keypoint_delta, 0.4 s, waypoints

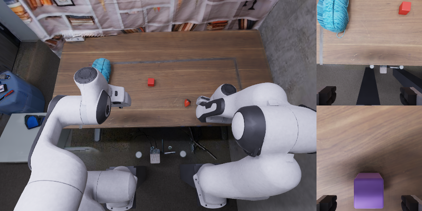R 309 979 320, 0 100 0, 94 0 -33, 78. L -225 734 254, 0 100 -1, 100 0 3, 78. Camera 1041, -1 94 33, 100 1 0

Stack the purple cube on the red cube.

R499526500499500499500500500
